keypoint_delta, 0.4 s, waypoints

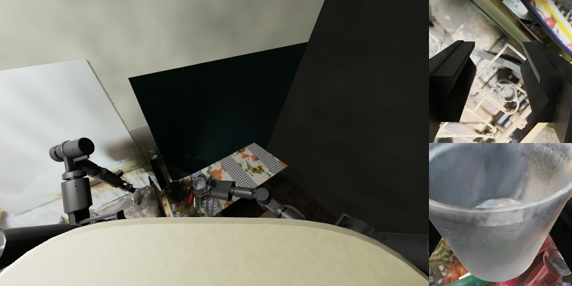R -86 739 370, -84 43 32, 38 5 92, 59. L -435 704 337, 20 97 9, 94 -17 -29, 32. Base. Camera 899, 0 73 68, 100 0 0

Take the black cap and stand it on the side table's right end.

R572482553504501530514497514 L407512516516501518443506469 B500500500
